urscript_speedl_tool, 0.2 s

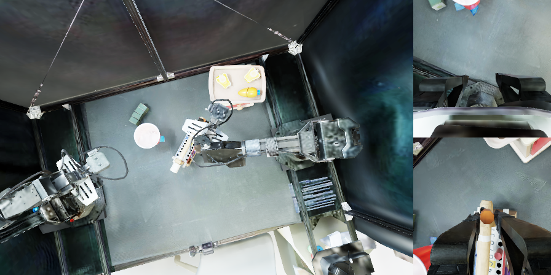R -11 816 133, -6 83 56, 88 30 -36, 12. L -359 749 -57, 8 99 7, 61 0 -79, 39. Camera 1002, 0 100 9, 100 0 0

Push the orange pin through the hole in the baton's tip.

speedl(in_tool([-0.007, 0.004, 0.014, 0.00, 0.00, 0.00]), a=5) # right
rq_move(255) # right
speedl(in_tool([0.000, 0.000, 0.000, 0.00, 0.00, 0.00]), a=5) # left
rq_move(87) # left
